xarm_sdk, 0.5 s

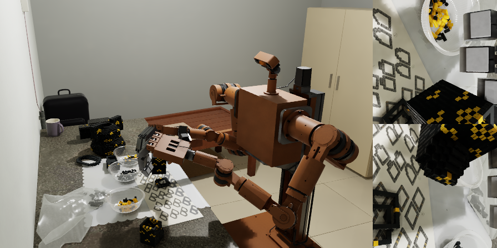R 518 -108 167, 14 48 -86, -72 65 25, 79, tips -133 -43 139, -181 -132 130, -160 -163 127, -135 -189 115. L 549 -42 177, -10 -32 -94, 99 9 -13, 47, tips -131 57 132, -157 127 126, -114 137 127, -89 162 116. Base. Head -9 43. Camera 1018 1282 868, -38 -86 -34, -91 41 0
right.set_servo_cartesian([517.8, -107.7, 166.9, 164.1, 26.1, -139.4])
right.set_gripper_position(593)
right.move_thumb(-132.7, -42.8, 139.2)
right.move_index(-181.5, -132.2, 130.1)
right.move_middle(-160.0, -163.1, 126.8)
right.move_ring(-134.7, -188.8, 114.9)
left.set_servo_cartesian([548.8, -41.6, 177.2, -172.0, 18.1, 97.4])
left.set_gripper_position(333)
left.move_thumb(-131.4, 56.7, 131.6)
left.move_index(-156.8, 127.1, 125.5)
left.move_middle(-113.8, 137.1, 126.9)
left.move_ring(-89.4, 161.6, 115.7)
base.move(0.0, 0.0, 0.0)
head.move(-8.5, 43.0)

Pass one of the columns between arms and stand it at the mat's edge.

right.set_servo_cartesian([523.7, -109.9, 172.4, 164.5, 26.4, -139.0])
right.set_gripper_position(339)
right.move_thumb(-134.0, -48.1, 135.1)
right.move_index(-162.9, -117.8, 130.3)
right.move_middle(-122.1, -132.3, 129.6)
right.move_ring(-97.3, -155.7, 116.1)
left.set_servo_cartesian([546.6, -42.7, 177.4, -171.9, 18.2, 97.2])
left.set_gripper_position(328)
left.move_thumb(-130.3, 56.4, 132.1)
left.move_index(-156.9, 127.2, 125.6)
left.move_middle(-114.7, 137.9, 126.9)
left.move_ring(-89.9, 162.1, 115.7)
